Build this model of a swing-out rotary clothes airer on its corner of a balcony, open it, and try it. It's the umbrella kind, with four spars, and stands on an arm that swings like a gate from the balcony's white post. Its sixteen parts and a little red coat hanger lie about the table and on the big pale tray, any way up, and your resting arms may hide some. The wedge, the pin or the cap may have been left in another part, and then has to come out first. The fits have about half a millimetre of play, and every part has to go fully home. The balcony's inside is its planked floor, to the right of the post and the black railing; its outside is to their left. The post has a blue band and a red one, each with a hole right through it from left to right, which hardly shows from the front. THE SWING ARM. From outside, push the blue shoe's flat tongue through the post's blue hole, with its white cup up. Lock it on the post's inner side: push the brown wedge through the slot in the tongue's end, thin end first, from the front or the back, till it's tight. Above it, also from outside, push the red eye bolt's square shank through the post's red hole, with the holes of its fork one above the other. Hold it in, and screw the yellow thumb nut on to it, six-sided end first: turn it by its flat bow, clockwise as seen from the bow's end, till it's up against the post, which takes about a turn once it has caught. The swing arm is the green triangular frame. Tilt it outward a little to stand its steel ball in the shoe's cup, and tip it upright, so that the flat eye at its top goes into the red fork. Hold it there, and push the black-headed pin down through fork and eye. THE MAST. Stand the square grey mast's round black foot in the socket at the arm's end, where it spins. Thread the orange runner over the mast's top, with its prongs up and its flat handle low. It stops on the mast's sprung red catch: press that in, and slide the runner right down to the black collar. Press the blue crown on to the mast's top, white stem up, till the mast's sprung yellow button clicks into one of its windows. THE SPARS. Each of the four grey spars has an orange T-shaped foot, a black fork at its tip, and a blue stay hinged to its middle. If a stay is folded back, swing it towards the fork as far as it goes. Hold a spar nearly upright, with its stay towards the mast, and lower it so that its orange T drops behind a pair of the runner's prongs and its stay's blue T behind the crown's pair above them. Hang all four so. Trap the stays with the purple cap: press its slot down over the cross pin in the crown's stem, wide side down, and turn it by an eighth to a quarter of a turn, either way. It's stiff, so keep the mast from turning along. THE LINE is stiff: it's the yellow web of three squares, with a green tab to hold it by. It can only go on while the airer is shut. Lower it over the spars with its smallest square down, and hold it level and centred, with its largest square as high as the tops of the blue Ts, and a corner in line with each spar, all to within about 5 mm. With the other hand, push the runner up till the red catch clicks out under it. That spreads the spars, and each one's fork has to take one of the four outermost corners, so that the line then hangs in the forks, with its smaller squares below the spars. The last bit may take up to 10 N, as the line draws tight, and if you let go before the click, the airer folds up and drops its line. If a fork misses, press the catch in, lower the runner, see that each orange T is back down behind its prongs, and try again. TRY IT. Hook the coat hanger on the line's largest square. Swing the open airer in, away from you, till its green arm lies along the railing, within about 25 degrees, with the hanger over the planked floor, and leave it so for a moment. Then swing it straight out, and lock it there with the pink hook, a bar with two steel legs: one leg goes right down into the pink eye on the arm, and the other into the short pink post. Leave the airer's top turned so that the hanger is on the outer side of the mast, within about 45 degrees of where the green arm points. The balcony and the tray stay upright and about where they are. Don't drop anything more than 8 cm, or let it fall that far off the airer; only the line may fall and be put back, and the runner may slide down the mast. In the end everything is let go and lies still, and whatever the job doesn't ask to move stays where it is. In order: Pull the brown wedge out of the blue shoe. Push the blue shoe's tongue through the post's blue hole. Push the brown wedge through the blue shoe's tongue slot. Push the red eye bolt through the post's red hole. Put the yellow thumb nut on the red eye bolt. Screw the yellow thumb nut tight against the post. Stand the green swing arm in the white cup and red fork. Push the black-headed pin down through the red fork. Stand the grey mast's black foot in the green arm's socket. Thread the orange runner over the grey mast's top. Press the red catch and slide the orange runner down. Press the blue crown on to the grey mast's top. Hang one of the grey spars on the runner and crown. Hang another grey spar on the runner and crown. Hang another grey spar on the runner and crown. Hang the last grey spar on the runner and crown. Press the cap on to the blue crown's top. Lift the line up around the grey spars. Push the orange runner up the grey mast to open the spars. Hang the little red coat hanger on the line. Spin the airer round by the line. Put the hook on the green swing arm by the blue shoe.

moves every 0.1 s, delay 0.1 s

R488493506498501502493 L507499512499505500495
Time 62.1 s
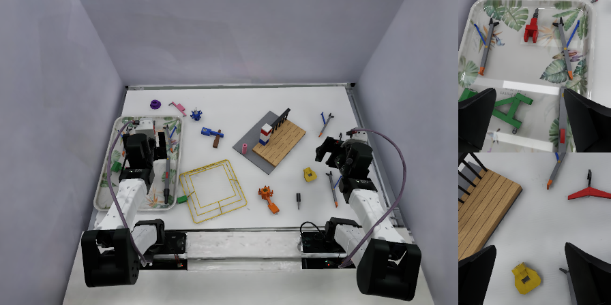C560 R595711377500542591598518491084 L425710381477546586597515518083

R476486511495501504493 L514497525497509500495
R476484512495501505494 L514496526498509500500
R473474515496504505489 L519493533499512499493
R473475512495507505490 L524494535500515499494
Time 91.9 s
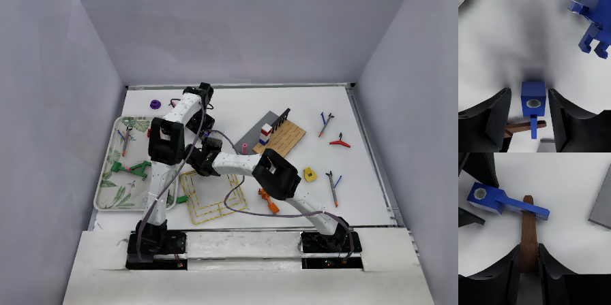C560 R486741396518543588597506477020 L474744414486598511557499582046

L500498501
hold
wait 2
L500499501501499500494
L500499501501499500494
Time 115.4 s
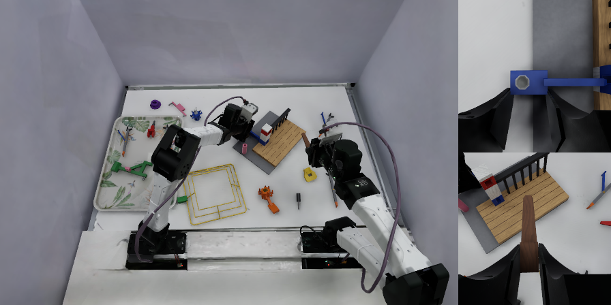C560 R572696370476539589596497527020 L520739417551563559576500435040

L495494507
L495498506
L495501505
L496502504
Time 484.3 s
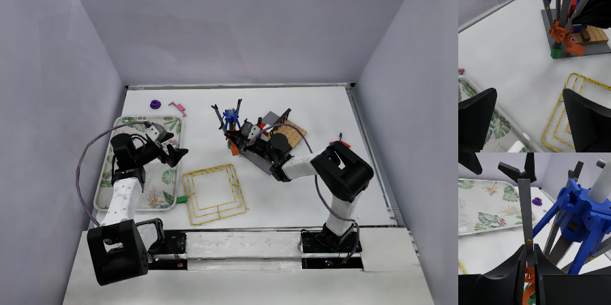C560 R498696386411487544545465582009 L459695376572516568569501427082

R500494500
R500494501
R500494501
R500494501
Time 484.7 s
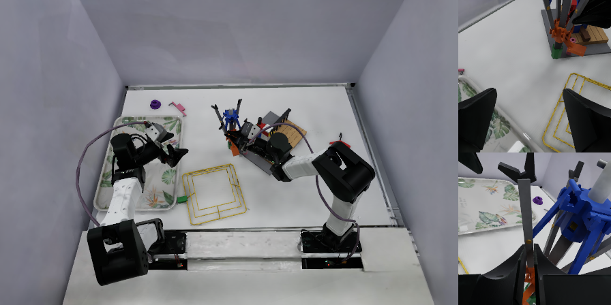C560 R498696386411489544545465582009 L459695376572516568569501427082

R500494501
R500494501
R500494501
R500494500499501502492
R500495499498502502492
R500495499498502502492
R500495500498502502492
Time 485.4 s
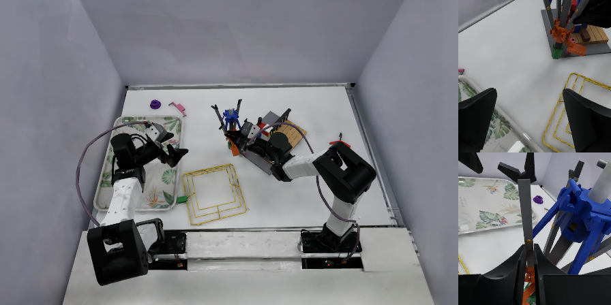C560 R498696386411489544545466583009 L459695376572516568569501427082

R501495501499502502492
R500489500501501504492
R500488500502501504492
R500488500502501504492
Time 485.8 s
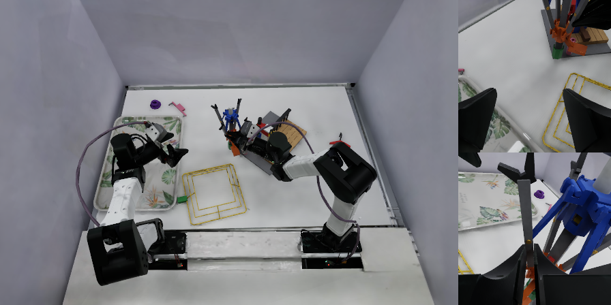C560 R498698386411493545545468583009 L459695376572516568569501427082

R500489500502501504492
R500490500502501504492
R500490499502500503492
R500490499503500503492
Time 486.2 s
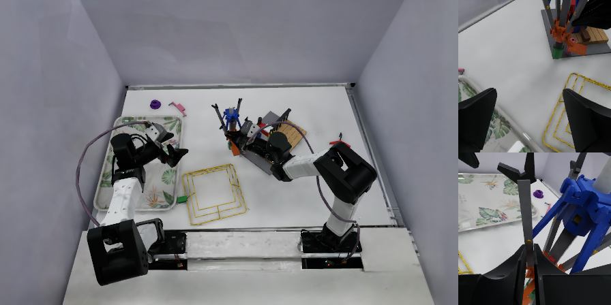C560 R499698386412492546546469583009 L459695376572516568569501427082

R499490498503500503492
R499491498503499503492
R499491498503499502492
R499491498503499502492
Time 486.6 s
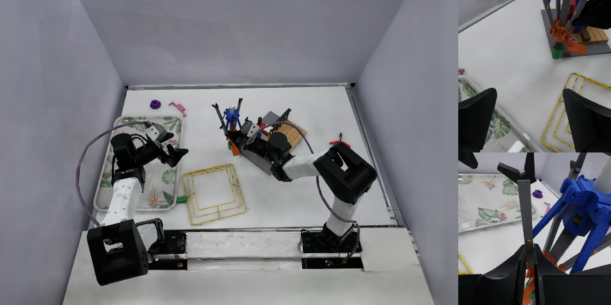C560 R499698386412492547547469583009 L459695376572516568569501427082

R499491498503499502492
R499491499503499502492
R499491499503499502492
R499491499503499502492
R499492499503499502492
R499492499503499502492
R499492499502499502492
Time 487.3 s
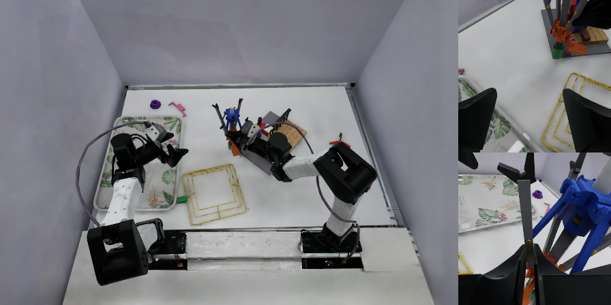C560 R499698386412491547547469583009 L459695376572516568569501427082

R499494499
R499498500
hold
hold
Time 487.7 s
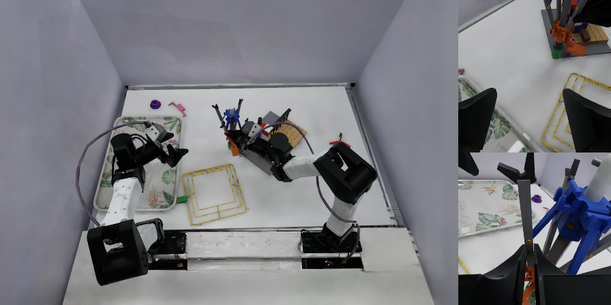C560 R499696386412489546548469582009 L459695376572516568569501427082

hold
R500501500501500498492
R501503499
R501505499
R500508499501499498492
R500511499
R500513499
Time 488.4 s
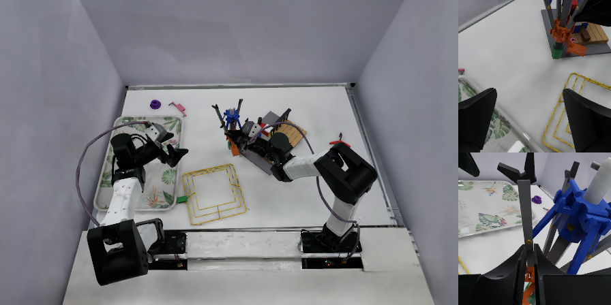C560 R499695386412488546547469582009 L459695376572516568569501427082

R500513500
R501514500
R501516500499501497492
R501517500499501496492
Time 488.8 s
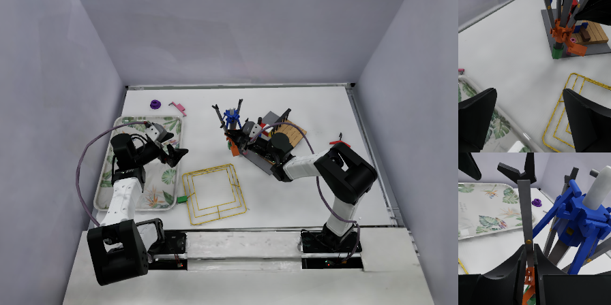C560 R498694386412487545547468582009 L459695376572516568569501427082

R501517501499501496492
R500516501499500497492
R500513501
R500509500
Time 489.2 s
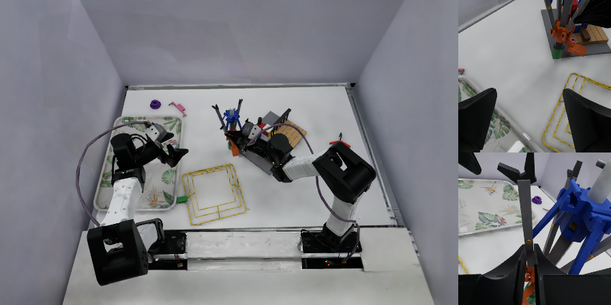C560 R499696386412488545546466582009 L459695376572516568569501427082

R501509500498500498492
R501509500497500498492
R501509500497500498492
R500508500497501498492
R501508500497501498492
R501508500497500498492
R500508500497500498492
R500508500497500498492
R500508500498500498492
R500508500498500498492
R501501500497499499492
R502493501496498500492
R502494500496498499492
R501493499497499497492
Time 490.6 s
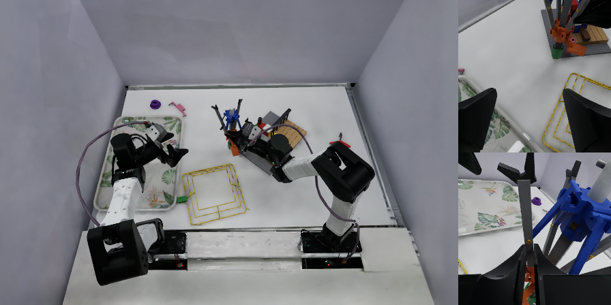C560 R498696386411488545546466582009 L459695376572516568569501427082

R500493499497499498492
R500493500
R501488501
R500487501
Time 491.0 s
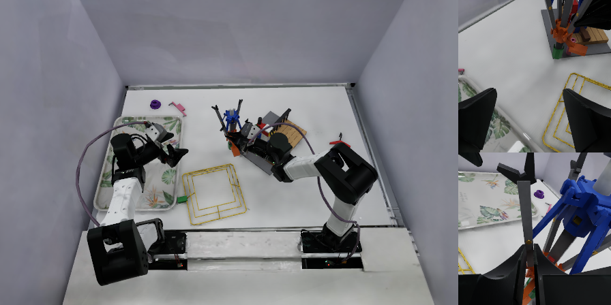C560 R499698385411493545545467583009 L459695376572516568569501427082

R500486501
R500487501
R499487501501499503492
R499487500502499503492
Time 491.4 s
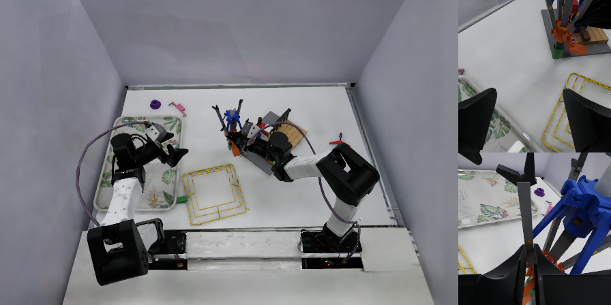C560 R499698385411494545544467583009 L459695376572516568569501427082

R498487500502499503492
R498487500502499504492
R498487500502499504492
R499488500503499504492
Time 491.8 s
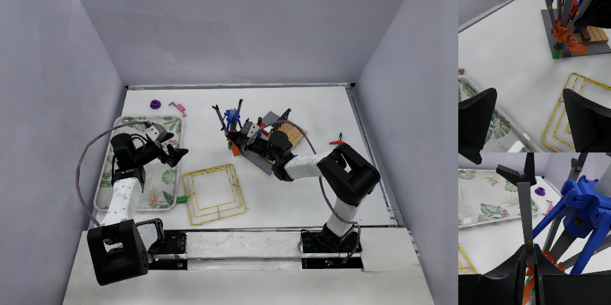C560 R499698386411495545544468584009 L459695376572516568569501427082

R499488500503499503492
R499488500503499503492
R498489500504500503492
R498489500504500503492
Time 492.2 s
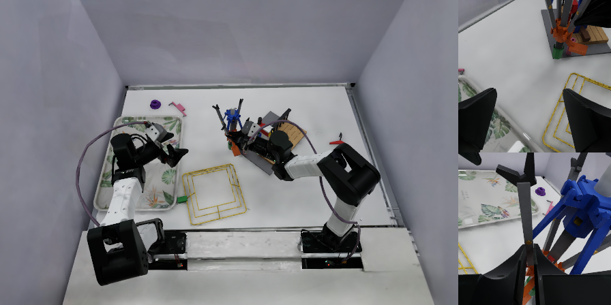C560 R499698386411495545544469584009 L459695376572516568569501427082

R498489500504500503492
R498489500504500503492
R498490500504500502492
R499492500503500501492
R499496500
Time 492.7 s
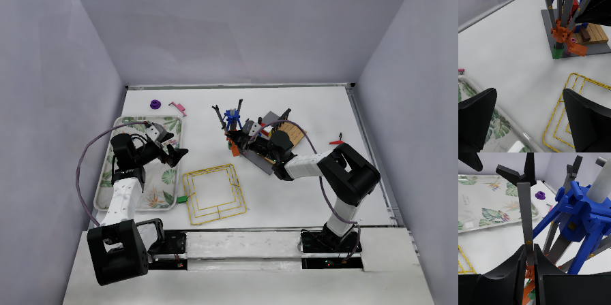C560 R499696386411492544544469584009 L459695376572516568569501427082

R500496500
R500499501
R501503502
R502505502
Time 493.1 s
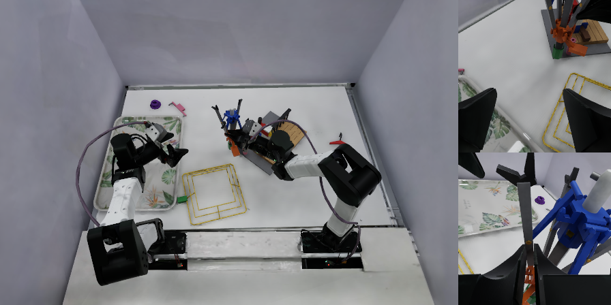C560 R499694385410490543544468584009 L459695376572516568569501427082

R502506502
R501506502
R501506501
R501506501
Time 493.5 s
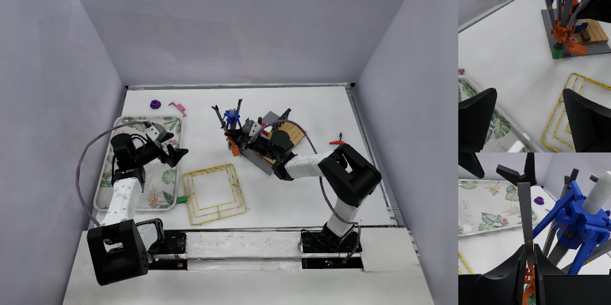C560 R499694385410490543544467583009 L459695376572516568569501427082

R501506501
R502507501497501497492
R503507501496500495492
R503506501496500495492
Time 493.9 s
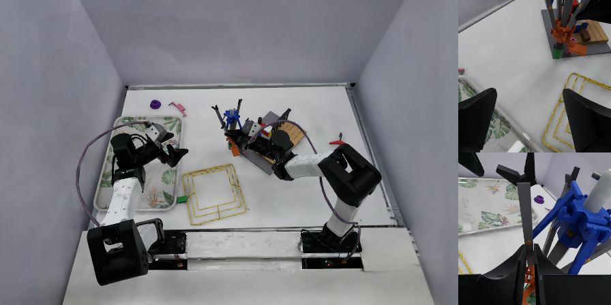C560 R499695385410492543544467584009 L459695376572516568569501427082

R503503501498500496492
R503502501
R503503502
R502502502
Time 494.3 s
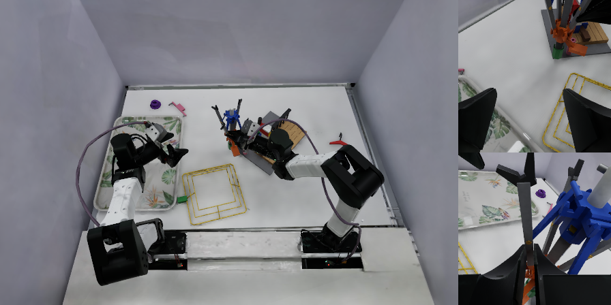C560 R499696385410495544543467584009 L459695376572516568569501427082

R502501502
R502501502
R502501502
R502500502
hold
R501500500499500501492
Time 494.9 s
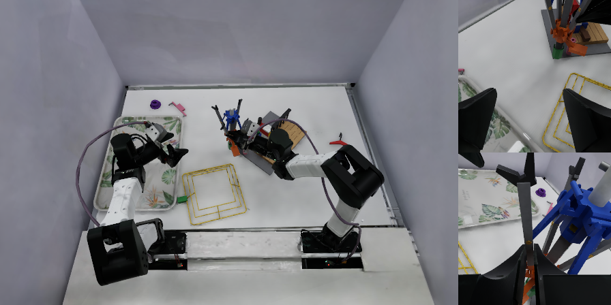C560 R499696385410496544542467584009 L459695376572516568569501427082

hold
R500499500
R500499500499500502492
R500501500
R500502500
R499504500
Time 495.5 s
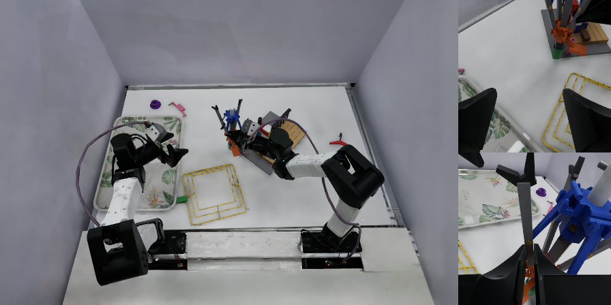C560 R499696385410496544543468585009 L459695376572516568569501427082

R499506500
R499508499501500501492
R498511499
R498512499
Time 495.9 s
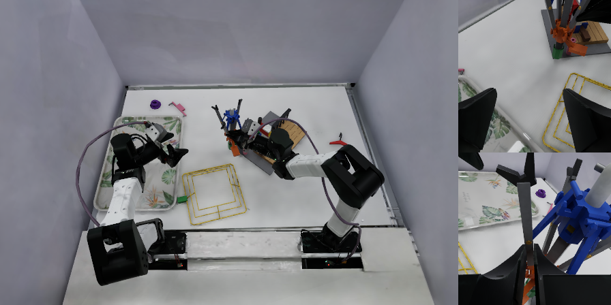C560 R499695385410495544543468584009 L459695376572516568569501427082

R499514499
R500514499
R500514499
R499514499
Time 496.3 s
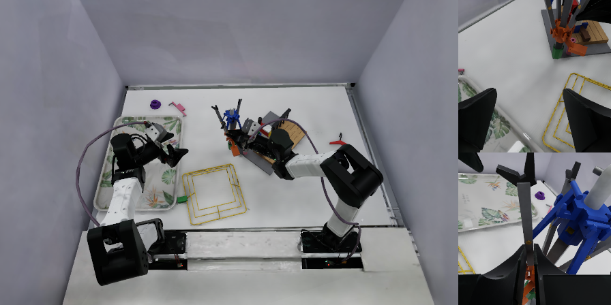C560 R499695385410494544543467584009 L459695376572516568569501427082

R499514499
R500514499
R501511499
R502506498
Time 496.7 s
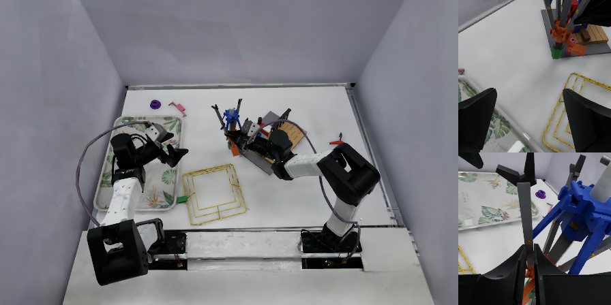C560 R499697386410494544543468584009 L459695376572516568569501427082

R501502499
hold
hold
hold
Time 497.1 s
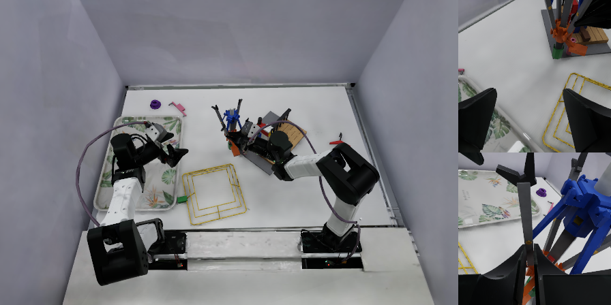C560 R499698385410494544543468584009 L459695376572516568569501427082

R500501500500500500514 L494496513500497501500
R501501500500500500511 L488492526499495501500
R500501500500500500510 L487491527499495501500
R508496496 L483490534500493502496
R516492492 L480492536500491502500
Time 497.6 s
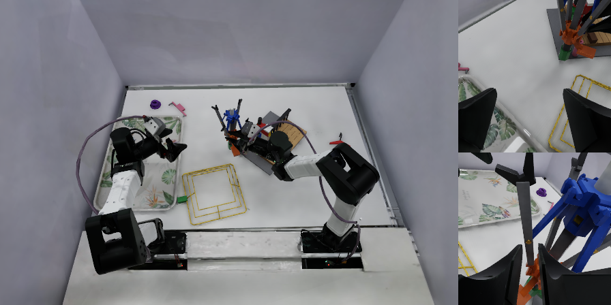C560 R499699385410495544543468584020 L457695382570517569570500429082

R521488488501500501500 L478493540499490502500
R525478485502500503500 L476495544499489502500
R527475482502500503500 L474494545500489503500
R526478481502500503500 L475495544500489503500
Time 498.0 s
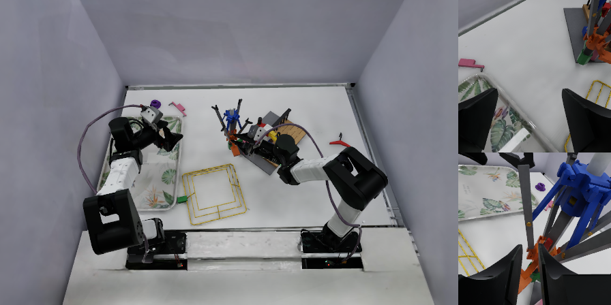C560 R506698382411496546545468584020 L452695392564521573575498434079

R514490485496502502500 L474497544500489502494
R502503491491505501500 L473499544500489502494
R495514496486507501500 L474500543500489502495
R493523497483510499507 L472501544500489502500
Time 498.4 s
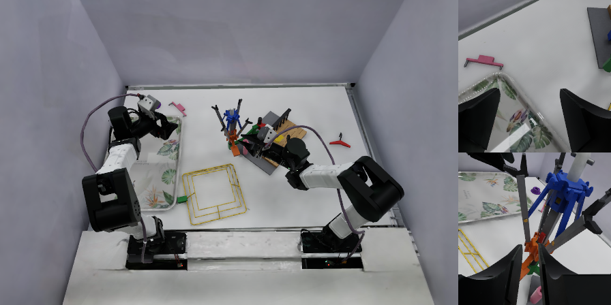C560 R510694379413493548548470582020 L445698405558525578581497441074

R494526498482512499507 L473502543501489502500
R495528500482513498506 L473501542501489502500
R497528499483515498505 L472505542501489502494
R498528499483516498505 L472506542501489503494
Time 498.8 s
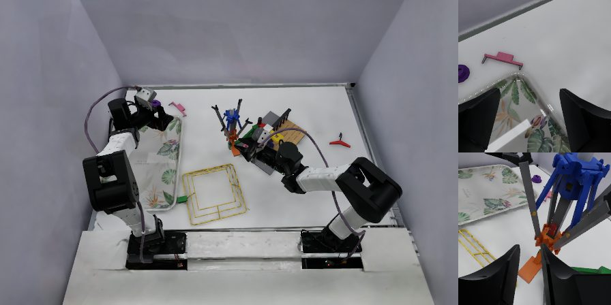C560 R508699377417499556556481581027 L438702416550529581586496448072

R499526498484516498500 L472506541502489503500
R501525497485516498505 L472509540501489503500
R503525497486517498505 L471510539501489502500
R503523496487517498500 L472509538502489502500
